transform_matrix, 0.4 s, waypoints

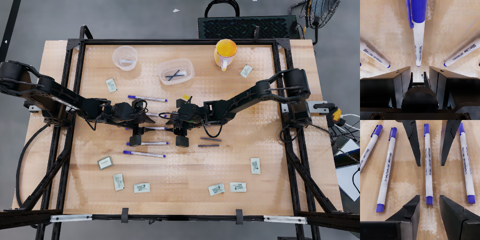R -31 37 28, 0 77 -64, 100 0 0, 20. L -29 101 30, 0 -76 -65, 100 1 0, 24. Camera -309 -17 972, 31 1 -95, 1 -100 -1
right matrix: -0.001 1.000 0.000 -0.031 0.638 0.001 0.770 0.037 0.770 0.001 -0.638 0.028; gripper: 0.020
left matrix: -0.005 1.000 0.004 -0.029 0.650 0.007 -0.760 0.101 -0.760 -0.001 -0.650 0.030; gripper: 0.024

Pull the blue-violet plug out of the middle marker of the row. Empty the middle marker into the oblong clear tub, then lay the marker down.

right matrix: 0.000 1.000 0.000 -0.029 0.638 0.000 0.770 0.042 0.770 0.000 -0.638 0.005; gripper: 0.021
left matrix: -0.006 1.000 -0.002 -0.030 0.652 0.002 -0.758 0.095 -0.758 -0.006 -0.652 0.006
